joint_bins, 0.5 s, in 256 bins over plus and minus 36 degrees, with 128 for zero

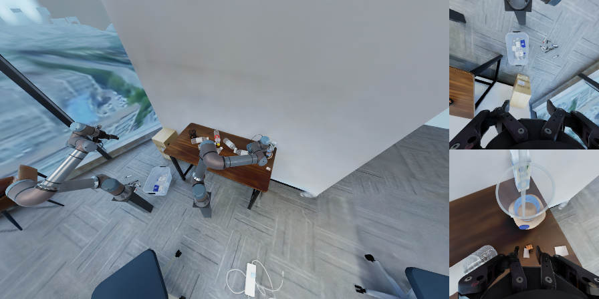R joints 21 -69 81 -113 -85 -204, 391 -989 73, 15 -13 -98, -69 -72 -1, 42. L joints 72 -127 111 -101 -82 -16, 370 469 261, 48 0 -88, -2 100 -1, 87. Camera -422 -669 1125, 65 5 -76, 7 -100 0

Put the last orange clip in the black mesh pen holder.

128 128 127 129 128 128 122 128 128 128 128 128 128 254
